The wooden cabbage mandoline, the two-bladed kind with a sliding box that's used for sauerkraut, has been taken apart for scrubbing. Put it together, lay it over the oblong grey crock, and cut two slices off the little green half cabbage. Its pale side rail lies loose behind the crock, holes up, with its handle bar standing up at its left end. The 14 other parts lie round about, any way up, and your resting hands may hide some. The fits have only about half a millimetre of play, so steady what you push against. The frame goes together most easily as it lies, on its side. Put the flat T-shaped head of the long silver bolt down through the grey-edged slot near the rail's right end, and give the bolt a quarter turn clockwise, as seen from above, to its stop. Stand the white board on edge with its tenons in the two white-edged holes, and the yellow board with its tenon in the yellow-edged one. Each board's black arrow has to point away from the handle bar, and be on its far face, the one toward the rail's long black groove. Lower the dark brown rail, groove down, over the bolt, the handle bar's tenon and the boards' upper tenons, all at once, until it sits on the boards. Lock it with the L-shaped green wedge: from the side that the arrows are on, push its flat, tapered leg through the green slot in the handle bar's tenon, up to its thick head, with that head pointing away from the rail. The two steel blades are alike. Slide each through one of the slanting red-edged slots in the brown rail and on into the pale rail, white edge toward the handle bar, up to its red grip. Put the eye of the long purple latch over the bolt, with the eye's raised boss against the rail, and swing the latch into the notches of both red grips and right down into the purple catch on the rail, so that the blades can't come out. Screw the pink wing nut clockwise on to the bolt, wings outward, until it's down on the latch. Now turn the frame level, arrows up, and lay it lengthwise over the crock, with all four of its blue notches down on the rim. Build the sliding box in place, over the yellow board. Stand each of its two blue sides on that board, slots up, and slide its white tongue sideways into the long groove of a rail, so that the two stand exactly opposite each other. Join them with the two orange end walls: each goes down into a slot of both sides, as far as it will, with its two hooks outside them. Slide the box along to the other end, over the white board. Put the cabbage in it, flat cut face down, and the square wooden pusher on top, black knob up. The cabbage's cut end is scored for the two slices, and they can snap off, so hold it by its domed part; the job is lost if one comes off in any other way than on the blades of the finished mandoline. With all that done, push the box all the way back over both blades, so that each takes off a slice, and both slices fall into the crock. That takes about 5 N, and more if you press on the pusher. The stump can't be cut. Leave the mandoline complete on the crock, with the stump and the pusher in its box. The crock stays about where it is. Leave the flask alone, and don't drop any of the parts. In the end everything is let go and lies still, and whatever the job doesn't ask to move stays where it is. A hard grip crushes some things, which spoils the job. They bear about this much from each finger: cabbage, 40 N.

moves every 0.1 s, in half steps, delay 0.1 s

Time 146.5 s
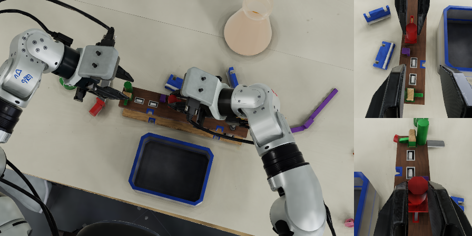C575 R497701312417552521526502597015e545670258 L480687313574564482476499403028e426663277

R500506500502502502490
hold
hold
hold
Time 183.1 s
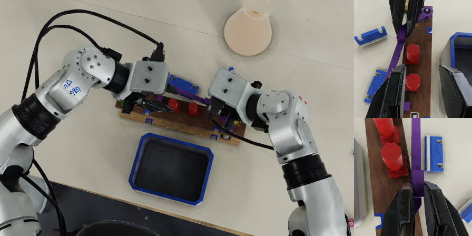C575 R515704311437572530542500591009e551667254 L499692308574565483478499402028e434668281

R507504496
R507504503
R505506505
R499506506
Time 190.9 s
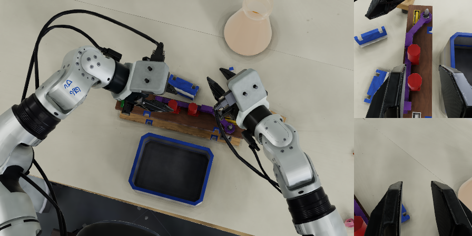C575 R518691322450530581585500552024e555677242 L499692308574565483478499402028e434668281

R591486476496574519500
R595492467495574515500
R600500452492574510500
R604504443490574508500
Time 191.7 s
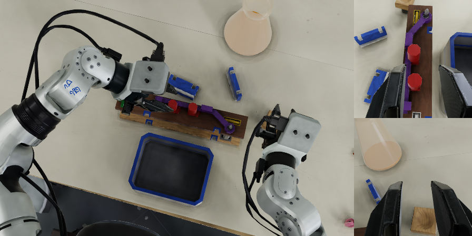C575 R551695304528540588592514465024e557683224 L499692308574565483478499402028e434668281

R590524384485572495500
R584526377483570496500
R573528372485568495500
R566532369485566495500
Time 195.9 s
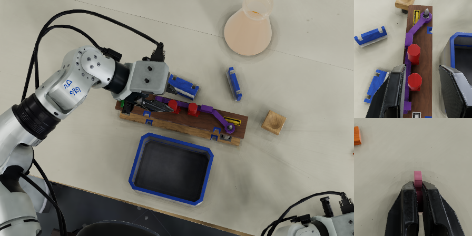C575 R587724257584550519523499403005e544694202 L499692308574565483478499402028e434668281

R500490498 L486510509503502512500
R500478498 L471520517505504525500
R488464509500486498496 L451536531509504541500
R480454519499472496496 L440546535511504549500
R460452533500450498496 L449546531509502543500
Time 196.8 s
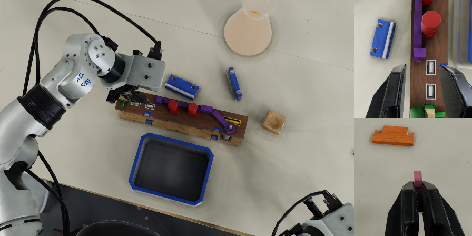C575 R577714264569551552561499420005e549684195 L488700315549586486474499403028e438663283

R433464549502426500496
R435466549502426500496
R437466548500424498496
R438468546500426498496
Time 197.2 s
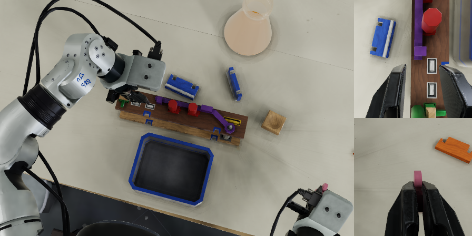C575 R566708273538550578590500456005e553674193 L488701315548586486474499404028e438663283

R439472542500428498496
R441476539500428498496
R443476541499428496496
R445476540499428496496
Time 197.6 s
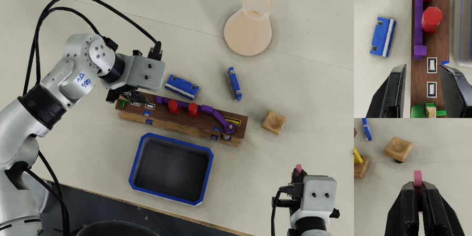C575 R553703281499550587600501501005e558667198 L488701315548587486473499404028e438663283

R445480539499430496496
R448484536500430498496 Le500488500
R448488536498430498496 Le500488500
R451496531495432497496
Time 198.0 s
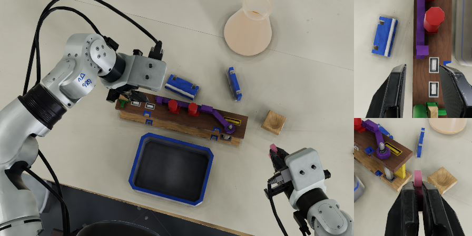C575 R541697289460547578589499546005e562664210 L488701315547587487473500404028e438663283

R453504527491432496496
R455512526489432496496
R456514526489432494496
R463518526490438494496
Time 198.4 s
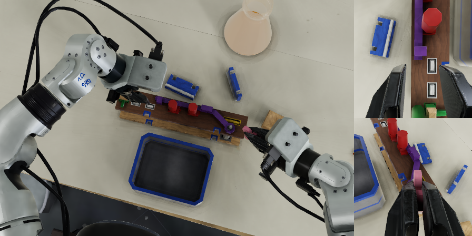C575 R529693296429546553559498581005e562669227 L488701315548587486473500404028e438662283

R467516526494442493496
R478520519497458495496
R495520513499476494496
R504510507499490496496
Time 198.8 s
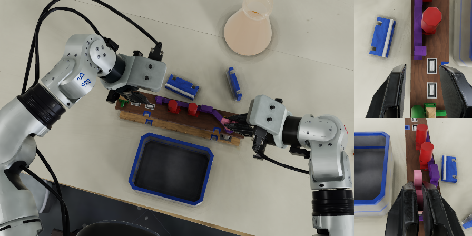C575 R522697300416549524528501596005e557673243 L488701315548587486473499404028e437662283

R504498507
R503490505
R501488506
R502488508
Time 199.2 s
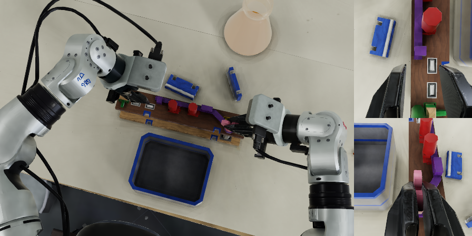C575 R522699300416550521525502597005e555673245 L488701315548587486473499404028e438662283

R502488508
R501490506
R500494502
R500496502
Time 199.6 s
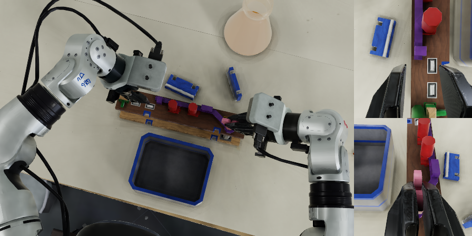C575 R522698301416550521525501597005e555673245 L488701315548587486473499404028e438662283

R500496502
R500496502
hold
hold
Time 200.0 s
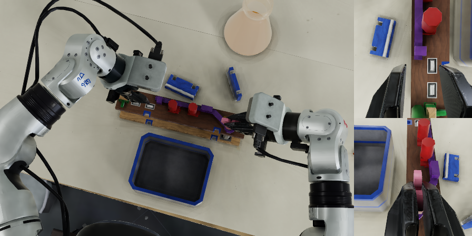C575 R522697301416550521525500597005e555673245 L488701315548587486473499404028e438662283

hold
L506512501
L513522501500498500500
L512522499
L509522496
L509522496
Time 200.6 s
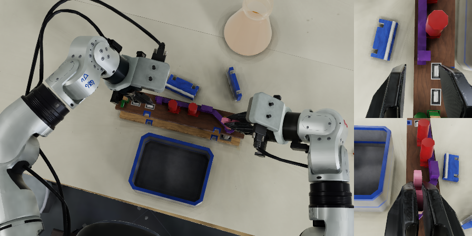C575 R522697301416550522525500597005e555673245 L489703315548587487474500403028e439663283

L511522496
L509522496
L505516497
L507516496
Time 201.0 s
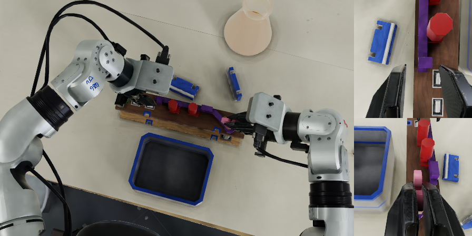C575 R522697301416550522525500597005e555673245 L491706315548587487474500403028e439664283

L507518496
L507518494
L503512497498500502472
L502508498500500502472
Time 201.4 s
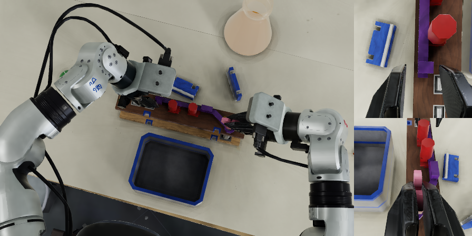C575 R522697301416550522525500597005e555673245 L492707315549586487475500403021e440665283

L500506498500500502486
L502506498500500502488
L500506498500500502488
L500506498500500502488
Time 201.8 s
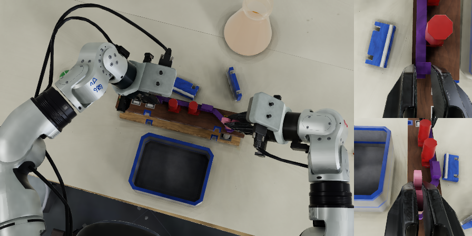C575 R522697301416550522525500597005e555673245 L492707314548586487475499403012e440665283

L500506500
L500506500
L498506500
L500506498
L500506498
L500506498
L500506500
L500506498
L500506500
L500506498
L500506500
L500506498
L500506498
R502504500 L500506498
R504508501502500500496 L500506498
R506510501 L500506500
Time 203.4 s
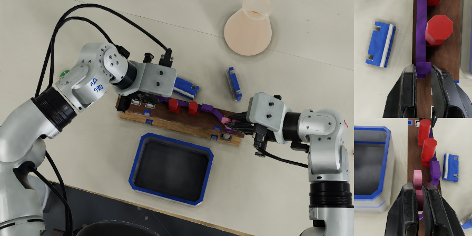C575 R522697301416550522525500597005e555673245 L492707314548587487475500403012e440665283

R506512501 L500506500
R502514500 L500506498
R500514498 L500506498
R497514497e502494500 L500506498
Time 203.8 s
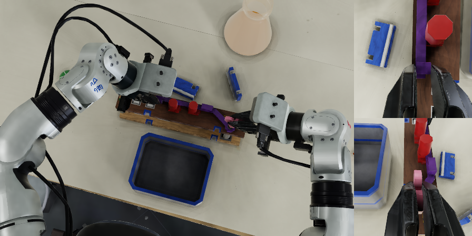C575 R524698301416550523526499597005e555673245 L492707314548587487475500403012e440665283

R497514497e502492500 L500506500
R496512499 L500506498
R498510500 L500506498
R500508500 L500506498
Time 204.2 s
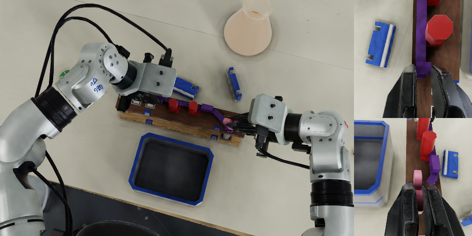C575 R523699301416550522525499597005e555672245 L492707314548587487475500403012e440665283

R498508500 L500506500
R496510501 L500506498
R496512501 L500506498
R494514499 L500506498
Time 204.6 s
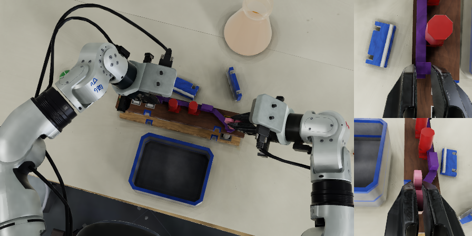C575 R524700301416550523526499597005e555672245 L492707314548587487475500403012e440665283

R496516499 L498506498
R496516499 L500506498
R497514497 L500506498
R497514497e502496500 L500506500
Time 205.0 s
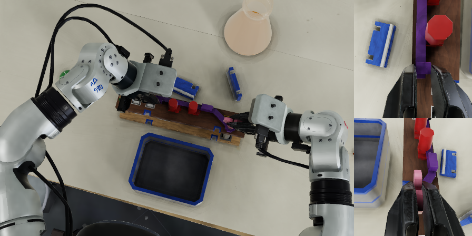C575 R523700302416549523526499597005e555673246 L492707314548587487475500403012e440665283

R497512497 L500506498
R497508497 L500506498
R500506498 L500506498
R500506498 L500506498
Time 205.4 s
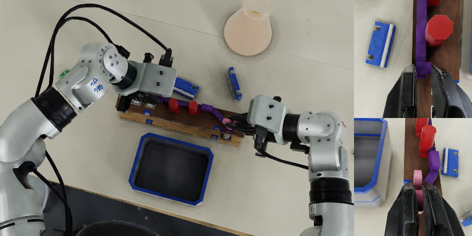C575 R523701302416550522525499597005e555672246 L492707314548587487475500403012e440665283

R500504498 L500506498
R500504498 L500506498
R500504498 L500506500
R500504498 L500506500
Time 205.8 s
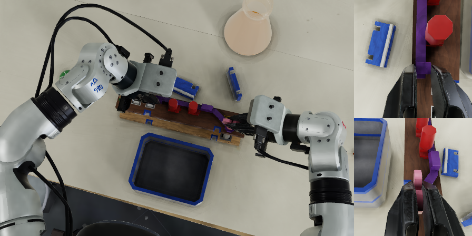C575 R523701301416549522525499597005e555672246 L492707314548587487475500403012e440665283

R500504498 L500506500
L500506498
L502506498
L502506498
L500506498
R500502500500500498514 L500506498
L500506498
L500506498
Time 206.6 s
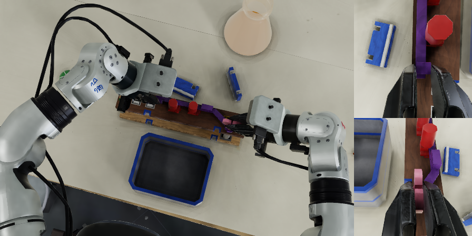C575 R523702301416550522525500597012e555672246 L492707314548587487474500403012e440665283

R500496502502500500492 L500506498
R500496502502500502491 L500506498
R500496502502500502495 L500506498
R500496502 L500506498
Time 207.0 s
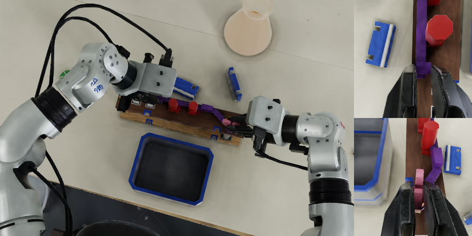C575 R523702301417551522525500597008e555672246 L492707314548587487474500403012e440665283

L500506498
L500506500
L500506498
R500500500497500486500 L500506498
R500500500492502473500 L500506498
R500504498488500464500 L500506498
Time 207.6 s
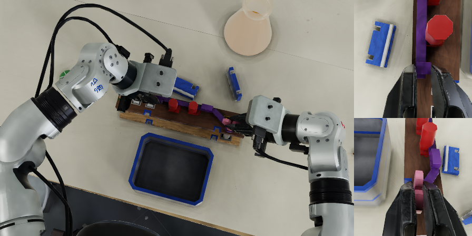C575 R523702301418553522525499597007e555671246 L492707314548587487474500403012e440665283

R502506498488502462500 L500506498
R502506500497522495500 L500506498
R502504502507544525500 L500506500
R497496507517562539500 L500506498
